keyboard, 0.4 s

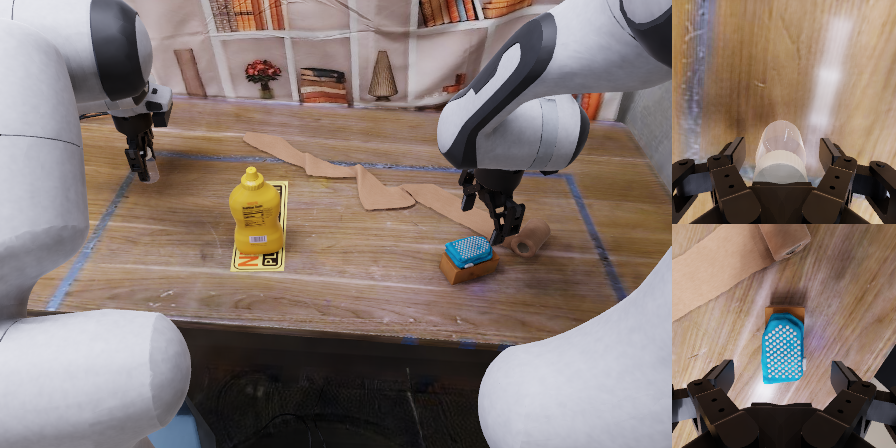R 277 606 623, 0 100 1, 36 1 -93, 85. L -408 694 878, 0 100 0, 10 0 -99, 66. Camera 731, 2 70 71, 100 -3 0

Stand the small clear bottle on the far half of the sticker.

R> r21 w1 L> x59
